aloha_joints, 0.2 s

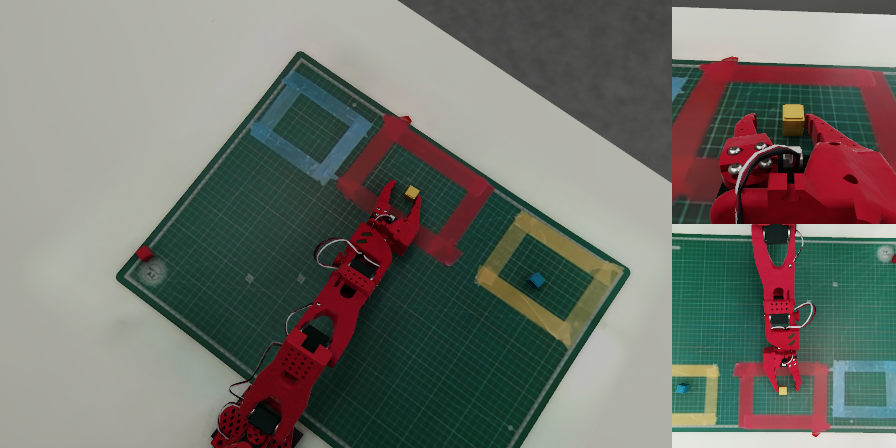R joints -4 51 -8 -20 93, 377 36 20, 92 7 -39, 8 -100 1, 35. Camera 161 -4 749, 16 13 -98, 61 -79 0
[-0.075, 0.896, -0.146, -0.343, 1.623, 0.31]

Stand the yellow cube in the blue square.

[-0.076, 0.896, -0.146, -0.343, 1.623, 0.31]
